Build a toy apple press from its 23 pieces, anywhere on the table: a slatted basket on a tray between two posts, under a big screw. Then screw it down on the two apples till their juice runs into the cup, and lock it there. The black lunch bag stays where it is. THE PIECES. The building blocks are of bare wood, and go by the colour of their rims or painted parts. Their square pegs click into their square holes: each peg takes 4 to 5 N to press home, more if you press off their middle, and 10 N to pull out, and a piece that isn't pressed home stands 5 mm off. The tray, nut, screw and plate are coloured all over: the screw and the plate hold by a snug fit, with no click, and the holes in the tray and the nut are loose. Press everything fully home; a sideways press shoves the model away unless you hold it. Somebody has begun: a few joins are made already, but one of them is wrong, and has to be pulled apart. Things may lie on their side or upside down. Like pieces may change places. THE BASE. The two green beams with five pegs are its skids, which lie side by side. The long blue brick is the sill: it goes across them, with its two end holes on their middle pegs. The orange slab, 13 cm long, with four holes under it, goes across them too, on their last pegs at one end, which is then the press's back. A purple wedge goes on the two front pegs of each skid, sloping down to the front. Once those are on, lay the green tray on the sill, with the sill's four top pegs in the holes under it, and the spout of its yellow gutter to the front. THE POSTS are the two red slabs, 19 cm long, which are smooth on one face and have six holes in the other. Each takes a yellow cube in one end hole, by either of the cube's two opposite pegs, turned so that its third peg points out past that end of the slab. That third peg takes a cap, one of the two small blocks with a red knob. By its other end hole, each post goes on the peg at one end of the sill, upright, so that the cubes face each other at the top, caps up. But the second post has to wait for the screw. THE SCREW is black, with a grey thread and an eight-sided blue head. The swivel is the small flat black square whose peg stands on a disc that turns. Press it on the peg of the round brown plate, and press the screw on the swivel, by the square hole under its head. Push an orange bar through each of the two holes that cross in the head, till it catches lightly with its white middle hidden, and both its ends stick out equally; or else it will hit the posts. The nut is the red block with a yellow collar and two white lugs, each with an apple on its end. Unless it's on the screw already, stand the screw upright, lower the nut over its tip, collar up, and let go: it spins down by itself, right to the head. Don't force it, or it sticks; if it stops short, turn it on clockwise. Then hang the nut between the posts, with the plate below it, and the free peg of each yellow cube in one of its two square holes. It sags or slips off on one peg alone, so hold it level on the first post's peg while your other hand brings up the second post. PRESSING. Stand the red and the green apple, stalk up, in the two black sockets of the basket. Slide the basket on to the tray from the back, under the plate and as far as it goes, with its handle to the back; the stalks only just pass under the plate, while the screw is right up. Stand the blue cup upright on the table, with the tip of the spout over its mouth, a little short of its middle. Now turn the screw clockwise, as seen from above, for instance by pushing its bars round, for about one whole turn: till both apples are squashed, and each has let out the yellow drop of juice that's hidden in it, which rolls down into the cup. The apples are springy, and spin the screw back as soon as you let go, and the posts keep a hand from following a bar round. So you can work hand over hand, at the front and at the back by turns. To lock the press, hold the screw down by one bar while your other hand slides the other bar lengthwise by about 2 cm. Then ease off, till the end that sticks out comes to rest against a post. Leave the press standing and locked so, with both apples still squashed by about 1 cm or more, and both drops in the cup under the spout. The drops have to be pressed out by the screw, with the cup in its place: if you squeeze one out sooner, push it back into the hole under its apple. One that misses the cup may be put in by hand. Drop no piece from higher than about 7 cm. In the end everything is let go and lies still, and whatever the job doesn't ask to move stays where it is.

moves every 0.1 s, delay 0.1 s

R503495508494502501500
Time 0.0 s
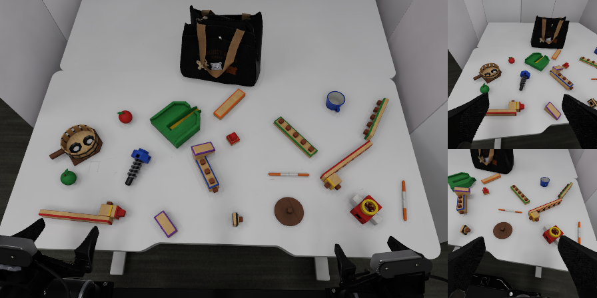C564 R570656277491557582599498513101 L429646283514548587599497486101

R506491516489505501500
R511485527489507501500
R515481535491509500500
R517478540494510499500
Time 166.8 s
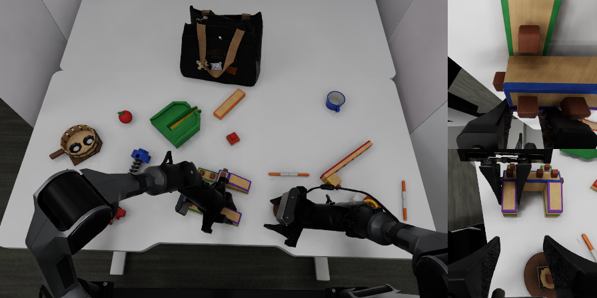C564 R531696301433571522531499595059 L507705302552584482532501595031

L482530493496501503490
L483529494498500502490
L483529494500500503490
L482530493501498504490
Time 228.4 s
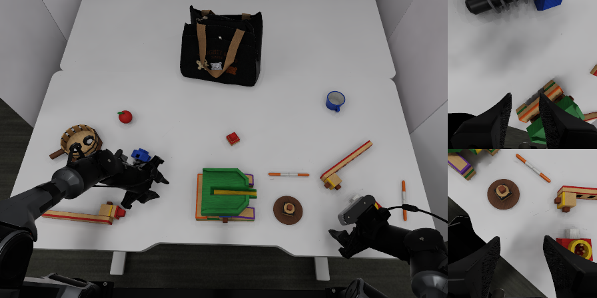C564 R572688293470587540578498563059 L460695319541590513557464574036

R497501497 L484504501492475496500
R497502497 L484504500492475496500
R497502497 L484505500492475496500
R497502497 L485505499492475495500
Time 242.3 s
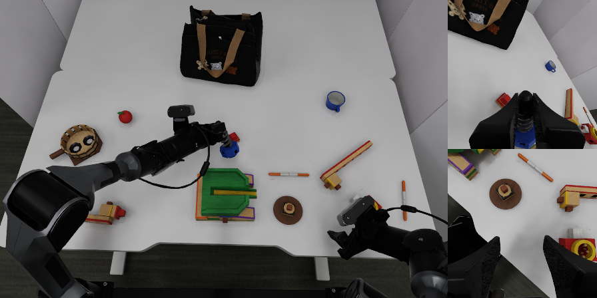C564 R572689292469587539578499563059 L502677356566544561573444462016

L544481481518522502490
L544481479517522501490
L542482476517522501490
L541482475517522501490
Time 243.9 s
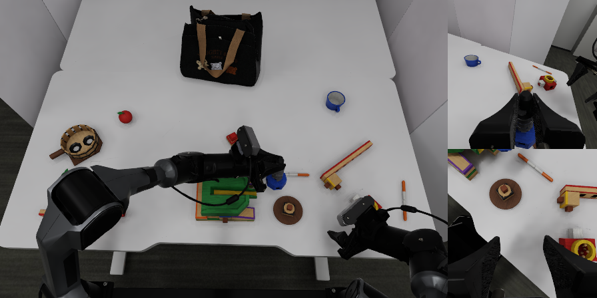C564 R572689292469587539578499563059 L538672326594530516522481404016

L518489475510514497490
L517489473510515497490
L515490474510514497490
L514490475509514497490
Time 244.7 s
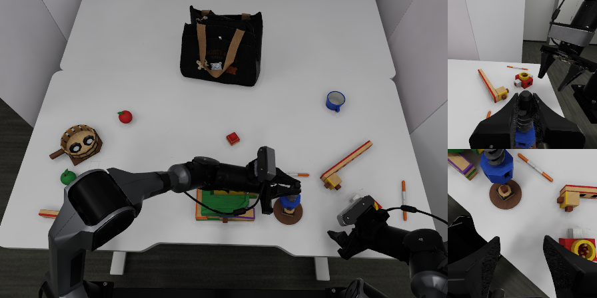C564 R572689292469587539578499563059 L546673310596528493494496400016

L505494493504505497490
L504495496503503497490
L503497498503502497490
L503498498502502496490
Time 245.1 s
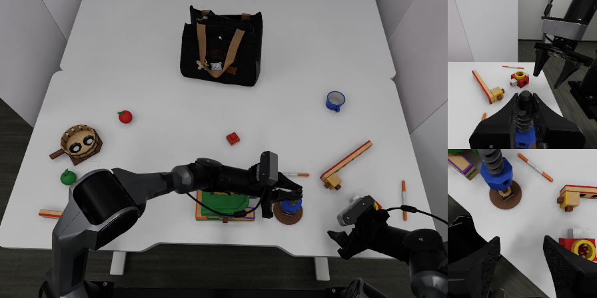C564 R572689292469587539578499563059 L547675308595528490490498400016

L503498498502502496490
L502496499501501496490
L502493500501500496490
L502490500501500496490
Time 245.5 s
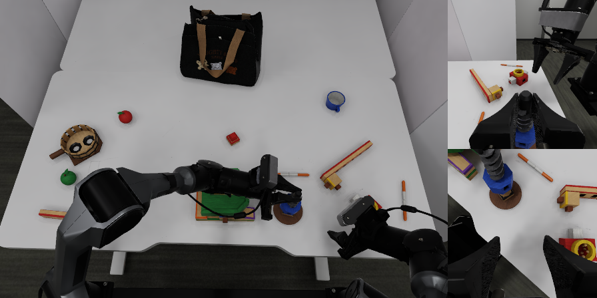C564 R572689292469587539578499563059 L547678308595528489489499401016

L502490500500500496490
L501491499500500497490
L501491499500500497490
L501491499500500497490
L501491499500500497490
L501491499500500497490
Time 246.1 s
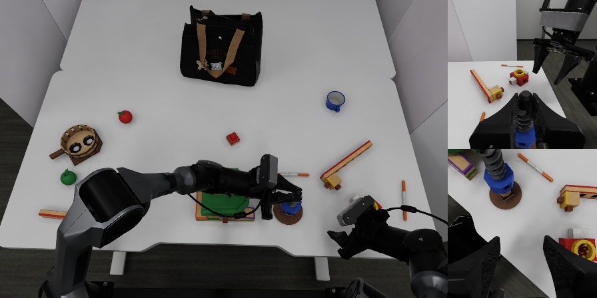C564 R572689292469587539578499563059 L548678308595528489489500401016

L501492499
L501493499
L500495499
L500495500
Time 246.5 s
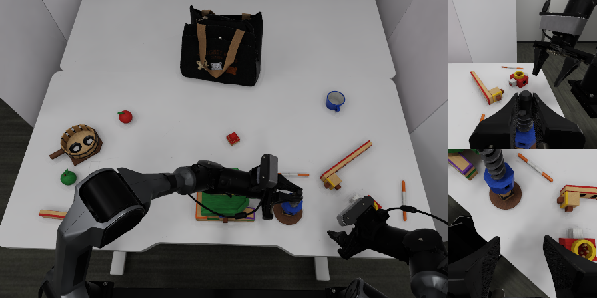C564 R572689292469587539578499563059 L548677308596526489489499401016

L500495500
L500495500
L500495500
L500495500
L500496500
L500496500
L500497500
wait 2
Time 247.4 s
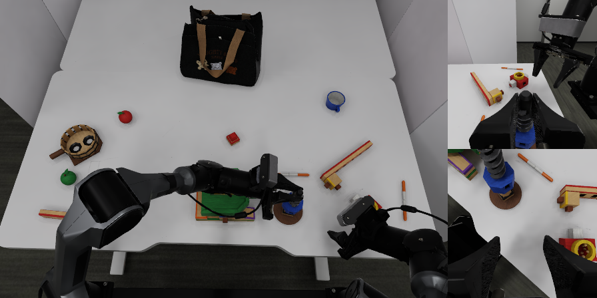C564 R572689292469587539578499563059 L548676308596526489489499401016

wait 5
L501503500499501501490
L501506501498502502490
L501508501
L501511501
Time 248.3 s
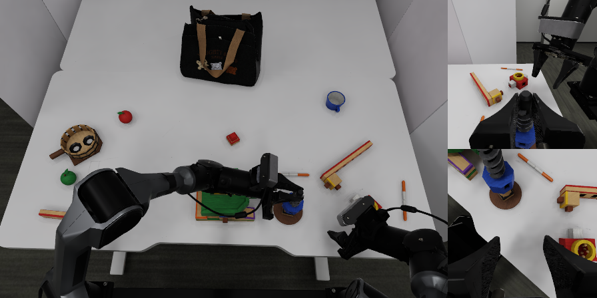C564 R572689292469587539578499563059 L548675307596526488488499401016

L501512502
L500510503
L500507503
L500505504
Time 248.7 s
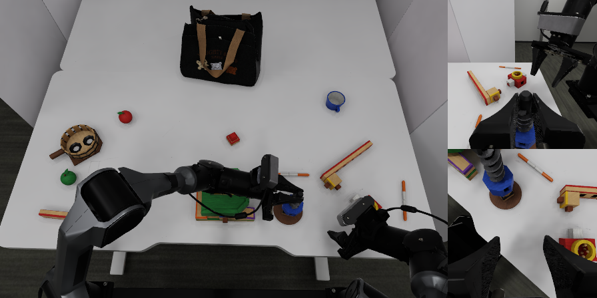C564 R572689292469587539578499563059 L548677307596526487488498401016

L500506503
L500506504
L500505504
L500505504
L500506504
L500506504
L500505504
L500506504
L500506504
L500506504
L500505504
L500505504
L500505503
L500504502
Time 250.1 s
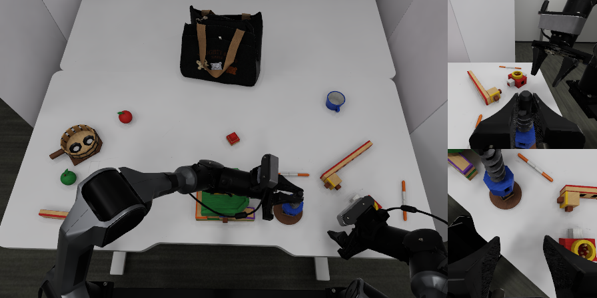C564 R572689292469587539578499563059 L548677307596526487488497401016

L500504502
L500504502
L500504502
L500504502
L500503502
L500502502
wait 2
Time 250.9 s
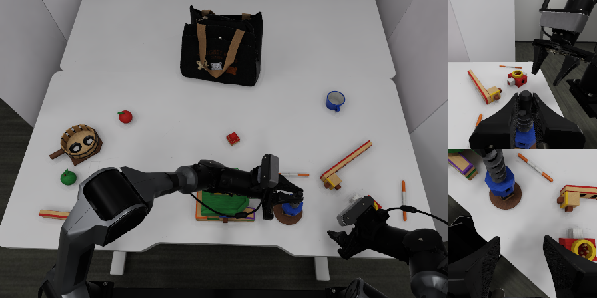C564 R572689292469587539578499563059 L548678308596527487487498401016

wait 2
L499503501
L498504501
L498506500
L498506500
L499507499500500501490
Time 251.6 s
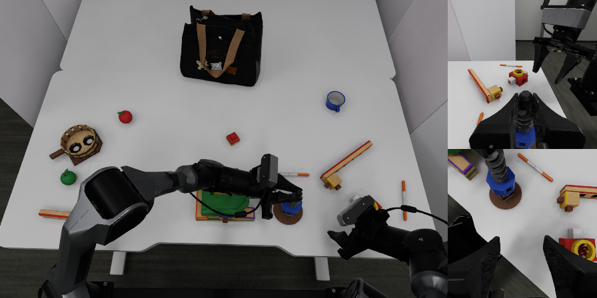C564 R572689292469587539578499563059 L548679308595527487487498401016

L499508499
L498508499
L498509499
L498509500
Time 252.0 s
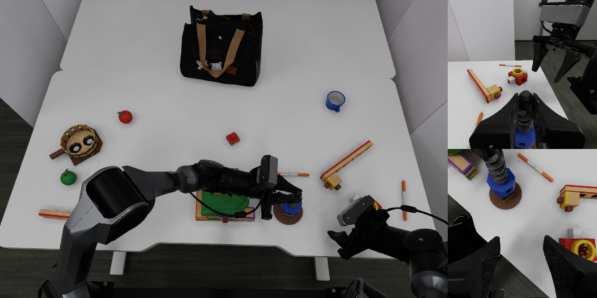C564 R572689292469587539578499563059 L548680308595527487486499401016

L498508500
L498507500
L498507501
L498507500
L498506501
L498507501
L498507501
L498506500
L498506500
L498507501
L498506501
L498506500
L498507500
L498507501
L498506500
L498506500
L498507501
L498506501
L498506500
L498506500
L498506500
L498507501
L498507501
L498506500
L498512500499499504490
L497518500499499505490
L496525500498498507490
L494531500499498508490
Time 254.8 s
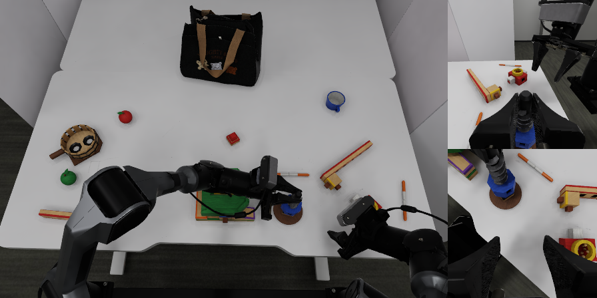C564 R572689292469587539578499563059 L548681308595527486486499401016

L492537499499498510490
L490540499498498512490
L491537499498498511490
L491535499498498511490
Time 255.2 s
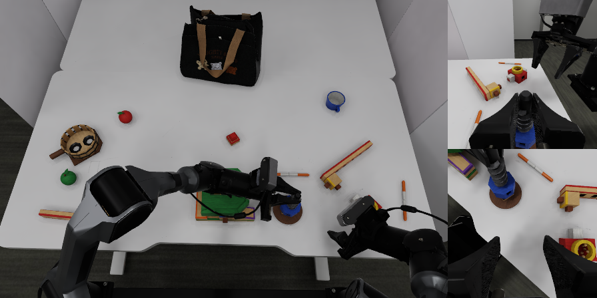C564 R572689292469587539578499563059 L548682308595527486486499401016

L491535499498498511490
L491535499498498511490
L494525500498498507490
L497514500498498504490
L499504500499499501490
L502494501499499498490
L501495500
L501497500
L501497500
L501497500
L501497500
L501497500
L501497500
L501497499
L501498500
